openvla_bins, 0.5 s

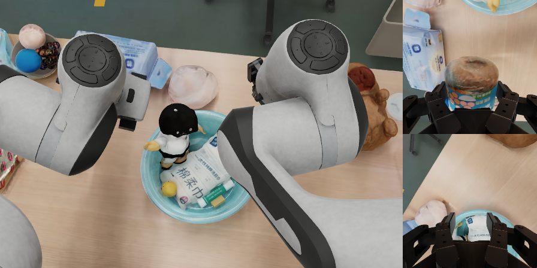R 120 -55 831, -3 13 99, 51 85 -10, 46. L -206 -49 849, -24 12 96, -19 97 -16, 69. Camera 1020, 0 -27 -96

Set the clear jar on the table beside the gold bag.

73 144 123 128 128 128 139 78 124 155 122 128 129 87
